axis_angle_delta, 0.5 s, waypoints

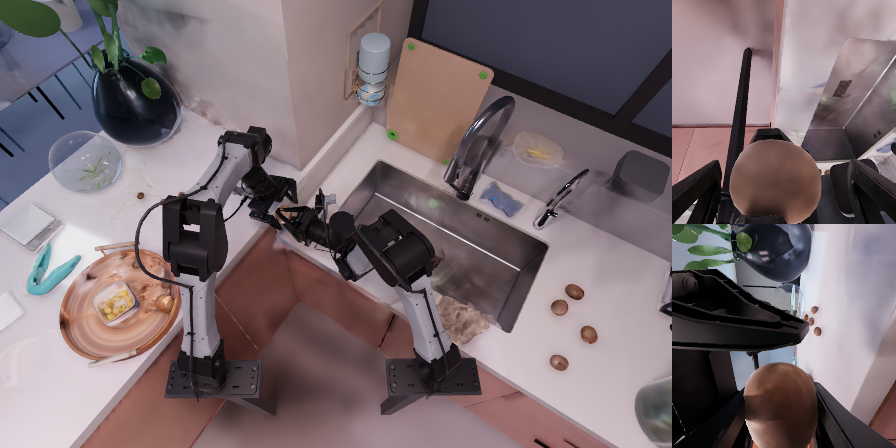R 378 105 104, 47 88 -2, 4 -4 -100, 38. L 383 99 107, -14 -41 -90, 88 -47 7, 81. Camera -135 -20 968, 49 -1 -87, -1 -100 1

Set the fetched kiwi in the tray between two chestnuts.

right position: 0.0 0.0 0.2; rotation: 0.77 -0.62 -0.16 0.4; gripper: 3.3
left position: -0.1 0.2 -0.2; rotation: 0.78 0.63 0.08 0.9; gripper: 8.2
